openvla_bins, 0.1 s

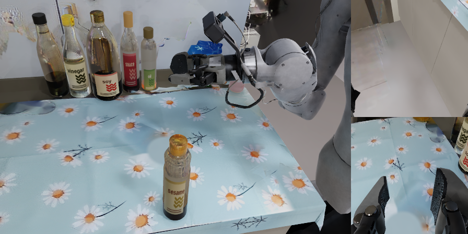R -5 -100 611, -99 6 11, 4 -64 76, 48. L 258 287 254, -97 4 26, 17 -65 74, 121. Camera 546, 6 -76 -65

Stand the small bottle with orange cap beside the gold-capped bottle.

135 141 112 129 122 120 103 128 128 128 128 128 128 255
